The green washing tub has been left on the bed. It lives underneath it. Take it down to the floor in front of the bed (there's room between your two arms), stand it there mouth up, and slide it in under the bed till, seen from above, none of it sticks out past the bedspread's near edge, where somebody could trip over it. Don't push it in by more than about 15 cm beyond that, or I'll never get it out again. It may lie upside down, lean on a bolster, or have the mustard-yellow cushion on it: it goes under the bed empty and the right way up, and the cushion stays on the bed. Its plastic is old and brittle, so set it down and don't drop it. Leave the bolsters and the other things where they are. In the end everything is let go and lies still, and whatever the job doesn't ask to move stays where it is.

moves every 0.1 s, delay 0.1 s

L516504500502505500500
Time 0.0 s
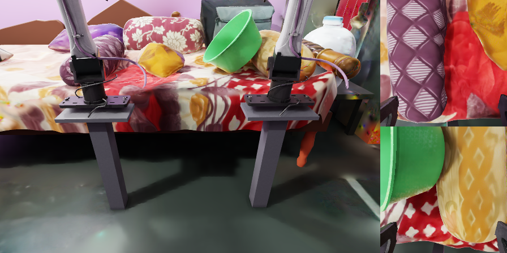C530 R578504481500589545600501498090 L414503476500589546600498505090

L532508500504511499500
L555513499506518499494
L566512499510521498494
L573511502513523498493
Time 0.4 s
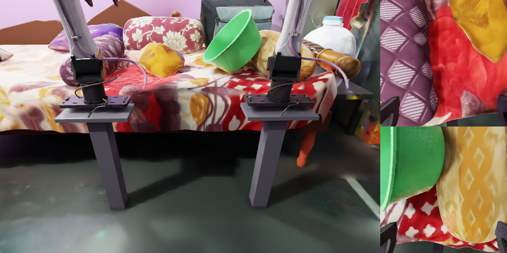C530 R578504481500589545600501498090 L427508475508589546599497489086

L573511505514522497500
L574511508514521496494
L574510510515521496500
L575509510515521495494
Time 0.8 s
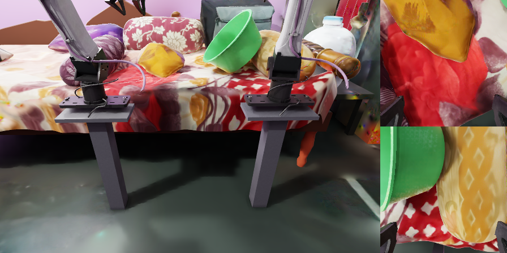C530 R578504481500589545600501498090 L456516473526584547589498454077

L576508511515521495500
L578510513515521494495
L580512513514522494500
L581512512514523494494
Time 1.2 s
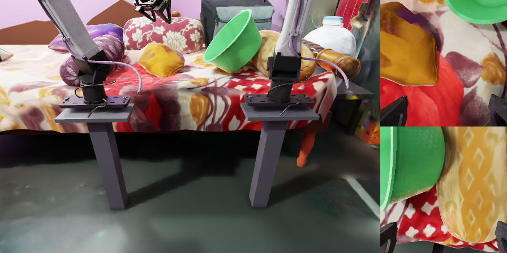C530 R578504481500589545600501498090 L480522474541579545573501432071

L583509511515525494500
L584509509515526494494
L585508507515527493500
L587505506515528492494
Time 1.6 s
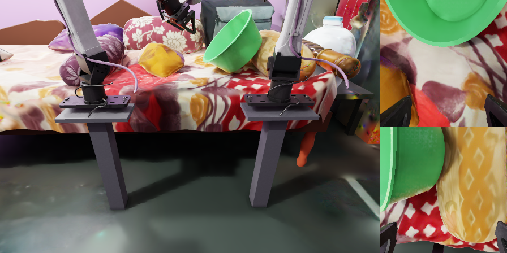C530 R578504481500589545600501498090 L501530475551576541556507417065

L589498506515529490500
L582492506515527490500
L572490504513524490500
L548487503510517491500
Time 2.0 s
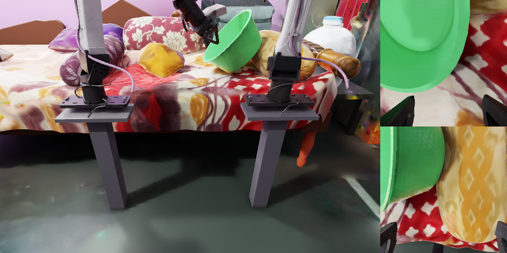C530 R578504481500589545600501498090 L527537477563571531530515406060

L528486502507510493500
L515486501504506494500
L512486501503504495500
L511487501502503495500
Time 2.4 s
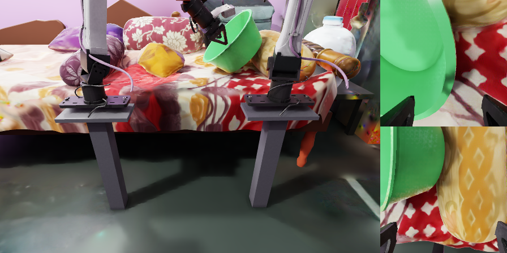C530 R578504481500589545600501498090 L531537478566569530524518405060

L511488502502503495500
L509490501502502496500
L506496500
L503500500
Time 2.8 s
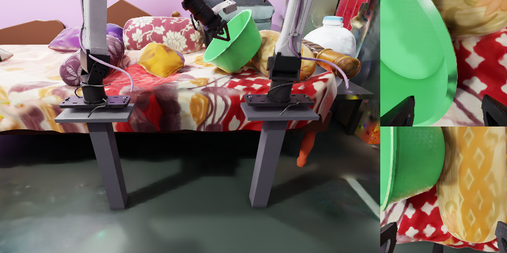C530 R578504481500589545600501498090 L533534478570565530523519405060

L501502499
hold
hold
hold
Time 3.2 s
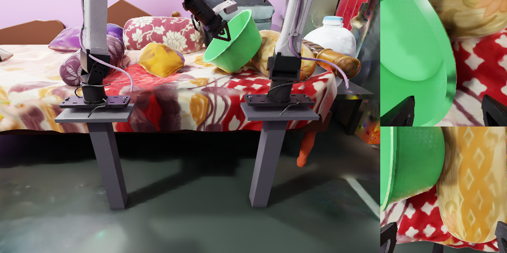C530 R578504481500589545600501498090 L534534478570565529522519404060

L507507503
L515513506
L524522509500500500493
L528527511500499500493
L525523511500499500491
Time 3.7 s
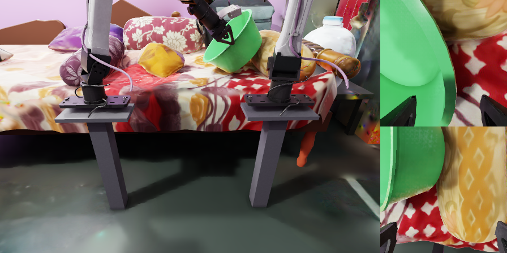C530 R578504481500589545600501498090 L540541480570566528520519404054

L521516511501498499495
L515508511501497498493
L512505510501497498500
L506503508501497499475
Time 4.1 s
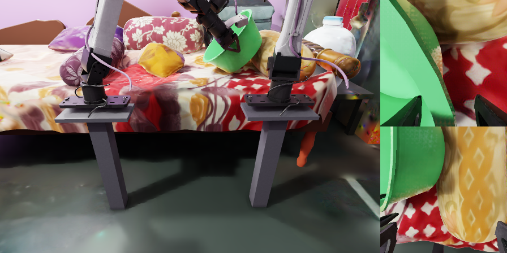C530 R578504481500589545600501498090 L546546482571566527519519404046

L502502506500497500477
L499501504500496500488
L499501504500496500500
L499502504500496501500
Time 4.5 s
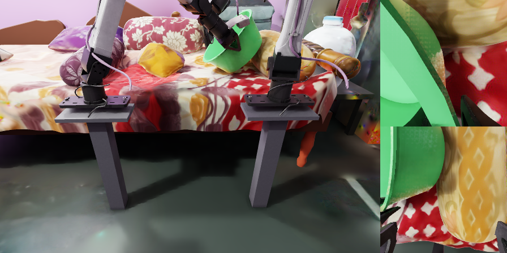C530 R578504481500589545600501498090 L547546483571565528520519404022

L498502504500497501500
L498502503500497501477
L498502502499498501477
L499502502499499501493
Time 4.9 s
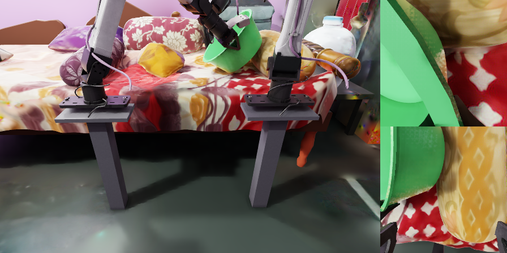C530 R578504481500589545600501498090 L547546483570565529522519404006

L500499501500500500494
L500498501501501500494
L500498501501501500494
L499494501
L497491501
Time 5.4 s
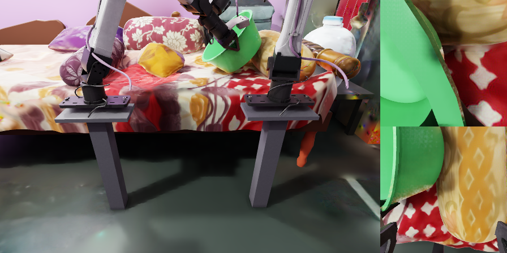C530 R578504481500589545600501498090 L547547483569566529523518404006

L494480500
L490469499
L488461498
L486453498502501498494
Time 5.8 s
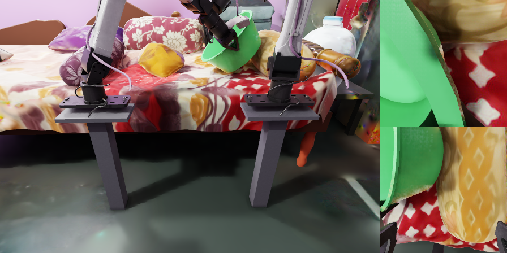C530 R578504481500589545600501498090 L545546483567569528523517404006

L491455499503501496494
L496457502505502494494
L500460503506502492494
L501462504506502492494
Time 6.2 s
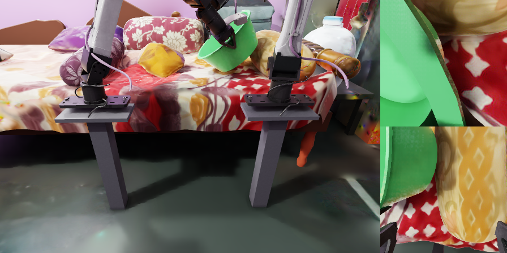C530 R578504481500589545600501498090 L543544481565572526522515404006

L502462504506502492494
L502462505506501492494
L502464505506501492494
L503471504505501493494
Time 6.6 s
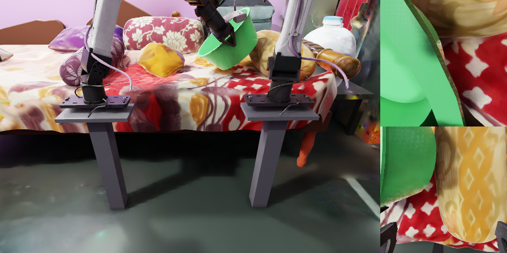C530 R578504481500589545600501498090 L542539482567569527522516404006

L504483502504501495494
L504495501
L503503500
L501505500
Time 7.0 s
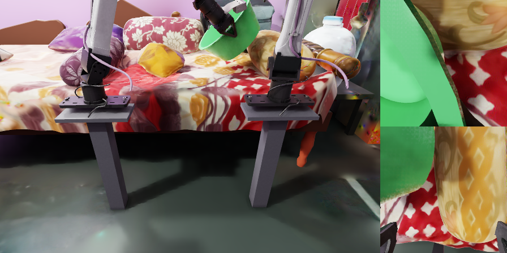C530 R578504481500589545600501498090 L543534483570565529522519404006

L501506499
L501506499
L500506499
L500507499
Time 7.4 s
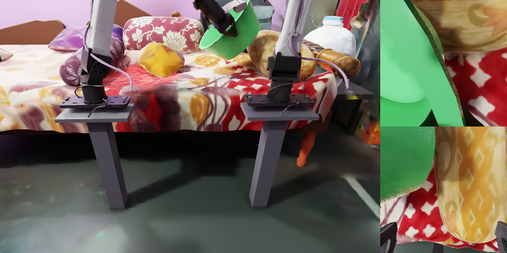C530 R578504481500589545600501498090 L543533483571564530522519404006

L500507499
L500507499
L499507499
L499507499
L499507500
L499507499
L499507499
L499507499
L499505500
L500504500
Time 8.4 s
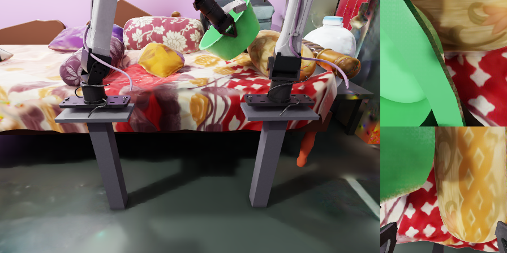C530 R578504481500589545600501498090 L543534483571564529522519404006

L500502500
hold
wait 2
L488500488499500504494
L477500476499500507494
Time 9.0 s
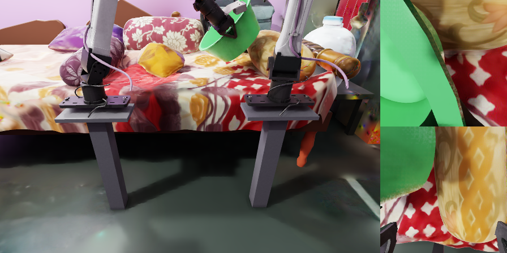C530 R578504481500589545600501498090 L543535483570565529522519404006

L460496459499500512494
L449483445501500514494
L442471438503500514494
L437471437503499515494
